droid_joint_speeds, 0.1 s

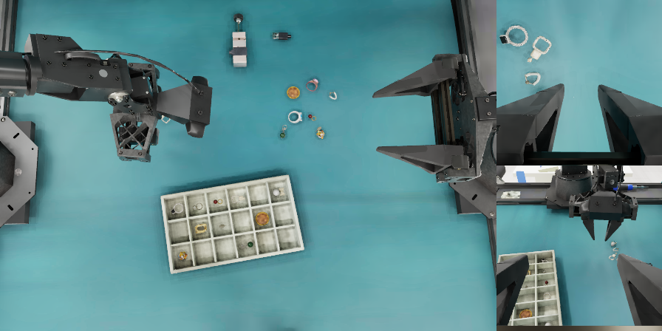R joints -2 -54 71 -1 -12 1, 4 -181 273, 1 100 -9, 100 -1 0, 64. L joints 12 3 34 0 54 17, 67 161 60, 0 1 -100, -100 8 0, 25. Camera -152 -8 794, 20 0 -98, -2 -100 0

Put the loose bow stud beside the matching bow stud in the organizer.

[0.00, 0.00, 0.00, 0.00, 0.00, 0.00, 0.00, 0.32, -0.05, 0.08, -0.05, 0.00, 0.48, 0.61]
